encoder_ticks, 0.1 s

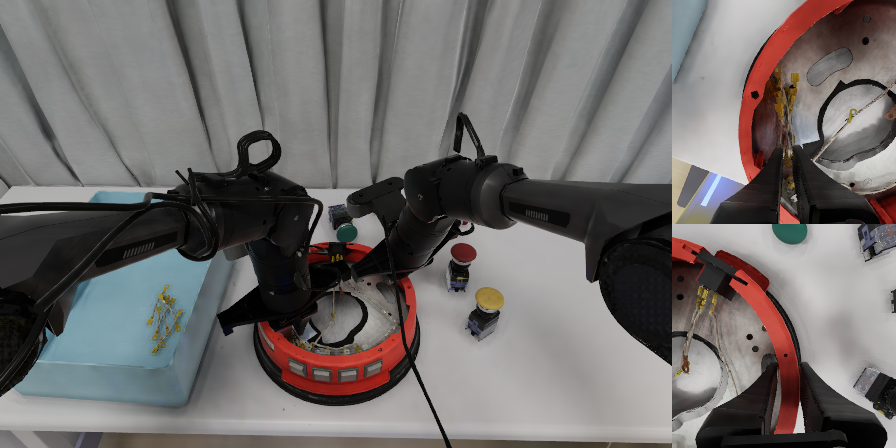R joints 24 124 -89 -1 41 -5, 452 -101 62, 32 12 -94, 47 -88 5, 18. L joints -37 122 -92 2 62 -67, 350 41 68, 9 -1 -100, 47 -88 5, 8. Camera -2 -16 552, 75 0 -66, -1 -100 -1
2321,3459,1030,2037,2519,1994,18,1624,3432,1000,2065,2749,1283,8

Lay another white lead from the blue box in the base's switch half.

2317,3463,1030,2042,2528,2004,13,1623,3435,1000,2073,2758,1278,7
